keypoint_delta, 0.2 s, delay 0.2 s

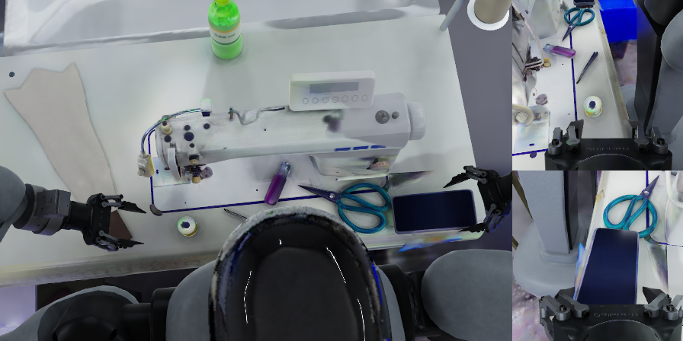R 403 1218 234, -56 81 -16, -24 2 97, 92. L -221 1148 185, 66 75 -2, -4 0 -100, 58. Camera 1259, 0 97 25, 100 0 0

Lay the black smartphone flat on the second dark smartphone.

R503508500490499535509498460 L500500500500500495500500504
